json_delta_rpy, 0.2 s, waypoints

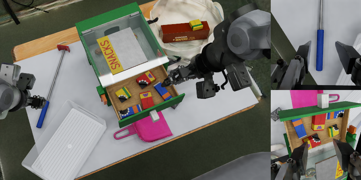R 378 -165 238, 22 41 -89, -11 91 39, 43. L 534 226 83, 27 -16 -95, -52 -85 0, 41. Camera 107 48 979, 36 -14 -92, -37 -93 0

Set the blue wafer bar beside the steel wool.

{"right": {"position": {"x": 17.6, "y": 3.8, "z": 0.0}, "rotation": {"roll": -9.5, "pitch": 0.4, "yaw": 3.0}, "grip": 0.50}, "left": {"position": {"x": -0.6, "y": 0.3, "z": 0.5}, "rotation": {"roll": 0.0, "pitch": 0.4, "yaw": 0.5}, "grip": 0.48}}
